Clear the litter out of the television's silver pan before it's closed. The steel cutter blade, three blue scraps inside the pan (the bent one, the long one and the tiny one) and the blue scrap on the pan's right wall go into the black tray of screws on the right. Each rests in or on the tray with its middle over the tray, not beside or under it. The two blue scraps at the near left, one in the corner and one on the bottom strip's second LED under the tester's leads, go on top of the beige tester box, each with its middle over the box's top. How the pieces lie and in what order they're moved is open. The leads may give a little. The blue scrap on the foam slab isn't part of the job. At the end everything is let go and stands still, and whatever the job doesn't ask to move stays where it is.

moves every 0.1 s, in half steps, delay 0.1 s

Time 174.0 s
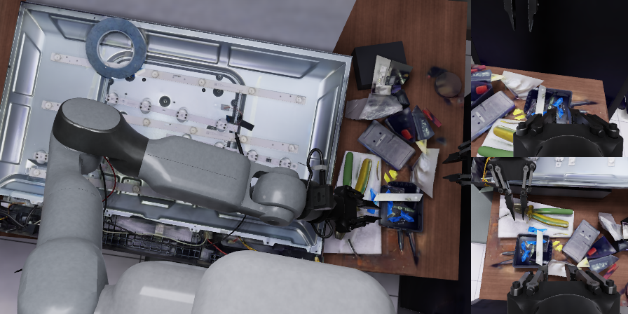C581 R603794291473596504501496600029e635679208 L575816272582558496501493400020e433750297

L502496498
L502498498
hold
hold
hold
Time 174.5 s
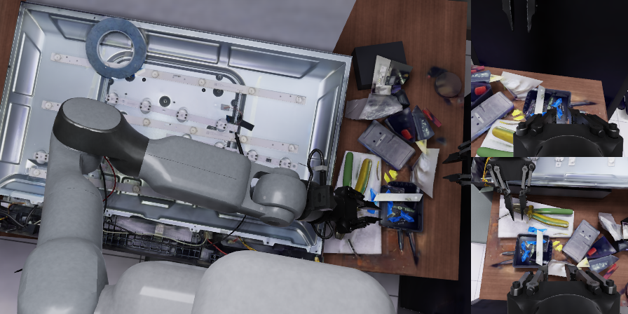C581 R603794291473596504501496600029e635679208 L576815271582558496500493400020e433750297

hold
hold
hold
hold
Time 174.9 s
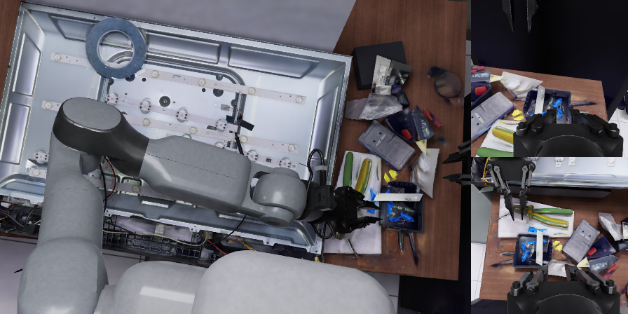C581 R603794291473596504501496600029e635679208 L576815271582557496500493400020e433750297

hold
hold
hold
hold
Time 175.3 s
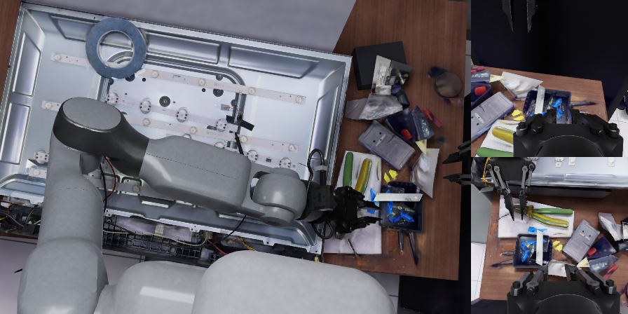C581 R603794291473596504501496600029e635679208 L576815271582557496500493400020e433750297

hold
hold
hold
hold
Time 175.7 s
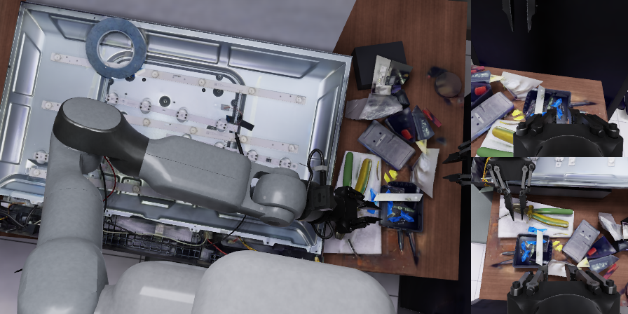C581 R603794291473596504501496600029e635679208 L576815271582557496500493400020e433750297

done
